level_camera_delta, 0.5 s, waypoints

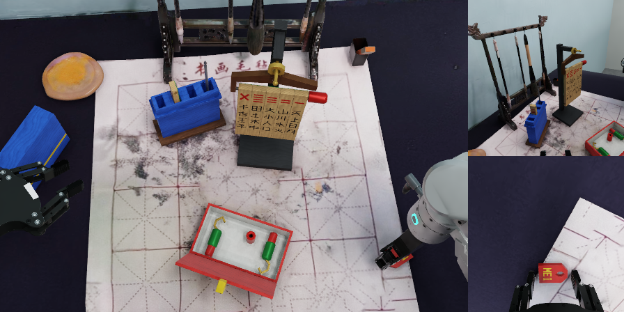R 249 791 199, 0 100 0, -85 0 -52, 50. L -208 611 247, 75 26 61, 63 0 -77, 26. Camera 808, 0 91 41, 100 0 0

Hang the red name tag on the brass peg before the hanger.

R500506499500500500460 L500500500500500500501
